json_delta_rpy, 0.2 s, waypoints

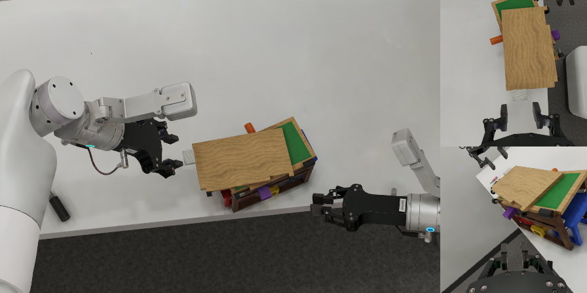R 475 -109 92, 27 93 -26, 79 -37 -48, 19. L 577 123 143, 5 -57 -82, -100 -7 -1, 37. Camera 193 89 1060, 38 -5 -92, -12 -99 0

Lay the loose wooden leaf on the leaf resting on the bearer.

{"right": {"position": {"x": 0.0, "y": 0.2, "z": 0.1}}, "left": {"position": {"x": -0.6, "y": -7.0, "z": -10.8}}}
